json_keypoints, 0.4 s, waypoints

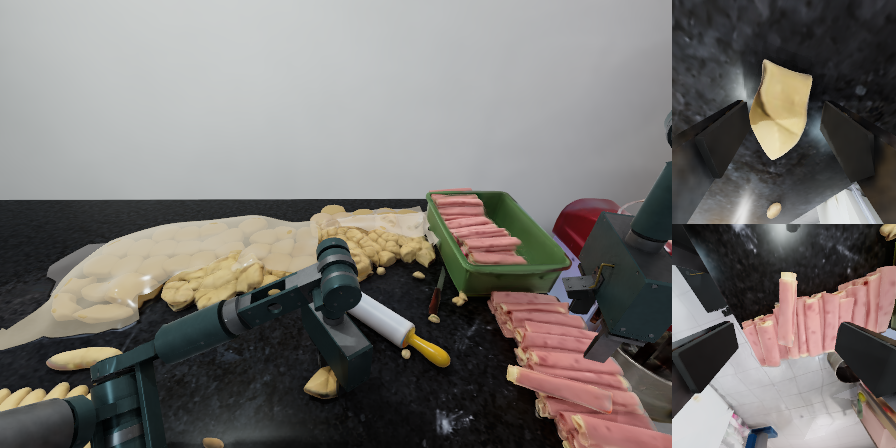R 413 -365 212, 0 -1 -100, 95 -32 0, 80. L 441 12 42, 0 1 -100, -84 -55 0, 56. Base. Camera 100 0 601, 83 2 -55, 2 -100 0
{"right": {"points": [413.5, -364.0, 331.9, 366.0, -348.7, 211.9, 460.6, -381.1, 212.0]}, "left": {"points": [441.0, 11.0, 162.1, 408.8, -9.0, 42.0, 472.5, 32.5, 42.1]}, "base": [0.0, 0.0, 0.000]}

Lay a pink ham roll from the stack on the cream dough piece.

{"right": {"points": [413.2, -364.3, 331.9, 365.8, -349.0, 211.9, 460.4, -381.4, 212.0]}, "left": {"points": [441.4, 11.0, 181.7, 409.2, -8.9, 61.7, 472.8, 32.6, 61.8]}}
